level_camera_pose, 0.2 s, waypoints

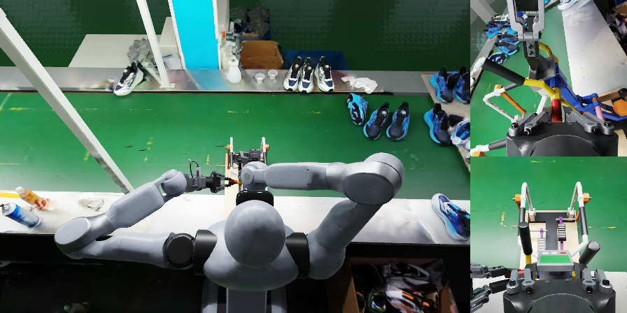R 56 1000 550, 0 87 50, 100 0 0, 58. L -20 1062 545, 76 58 30, -1 47 -88, 16. Camera 1330, -1 84 54, 100 1 0
R514750388500587550600500500058 L495766386576558530499547412016

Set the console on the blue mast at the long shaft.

R514752388500586550600500501017 L495766386577557530498548412000
